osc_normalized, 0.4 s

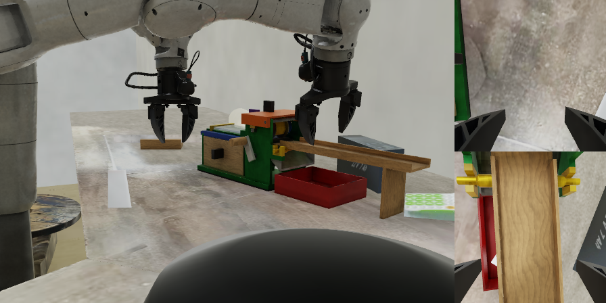R 609 -228 142, 12 27 -96, 95 24 19, 89. L 362 63 100, -3 -14 -99, -96 -26 7, 64. Camera 49 -1060 294, 37 91 -19, 93 -37 0

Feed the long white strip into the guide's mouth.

[0.000, 0.000, 0.000, 0.000, 0.000, 0.000, -1.00, -0.627, 0.129, -0.371, 0.358, -0.070, -0.505, -0.45]
